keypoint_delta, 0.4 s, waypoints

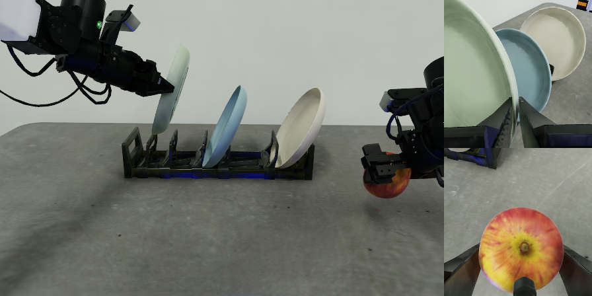R 270 261 562, -16 72 68, 97 0 23, 67. L -100 140 681, 69 42 58, 64 0 -77, 6. Camera 345, 0 35 94, 100 0 0

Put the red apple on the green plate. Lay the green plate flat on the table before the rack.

R500498500511501502489500497 L500497499499499504506499496
